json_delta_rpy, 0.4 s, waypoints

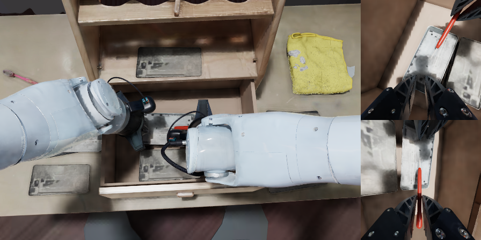R 438 -65 100, 37 2 -93, 93 3 37, 10. L 458 82 65, 12 -31 -94, -93 -36 0, 19. Camera 234 8 835, 30 -3 -96, -4 -100 2

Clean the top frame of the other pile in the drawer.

{"right": {"position": {"x": 1.2, "y": 5.1, "z": -2.1}, "rotation": {"roll": -0.9, "pitch": -0.2, "yaw": -0.1}, "grip": 0.00}, "left": {"position": {"x": -2.9, "y": 0.1, "z": -2.9}, "rotation": {"roll": 0.3, "pitch": 0.3, "yaw": 0.0}, "grip": 0.22}}
